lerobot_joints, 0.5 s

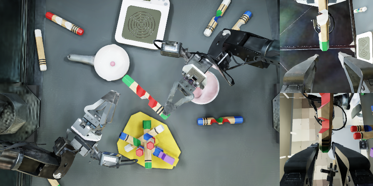R joints -32 10 30 -81 -82 141, 6 -32 247, -73 68 1, -4 -3 -100, 22. L joints -28 2 46 -81 -81 131, 45 92 234, 75 -66 -1, -3 -2 -100, 35. Camera 7 -5 863, 7 6 -100, 0 -100 -6
{"right_j1.pos": -31.7, "right_j2.pos": 10.1, "right_j3.pos": 30.4, "right_j4.pos": -81.1, "right_j5.pos": -81.8, "right_j6.pos": 140.9, "right_grip.pos": 34, "left_j1.pos": -27.7, "left_j2.pos": 1.5, "left_j3.pos": 45.5, "left_j4.pos": -81.1, "left_j5.pos": -81.0, "left_j6.pos": 131.1, "left_grip.pos": 56}

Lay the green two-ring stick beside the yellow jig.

{"right_j1.pos": -31.4, "right_j2.pos": 11.4, "right_j3.pos": 29.4, "right_j4.pos": -80.9, "right_j5.pos": -82.4, "right_j6.pos": 140.5, "right_grip.pos": 0, "left_j1.pos": -27.8, "left_j2.pos": 0.4, "left_j3.pos": 45.7, "left_j4.pos": -80.9, "left_j5.pos": -80.9, "left_j6.pos": 131.2, "left_grip.pos": 57}
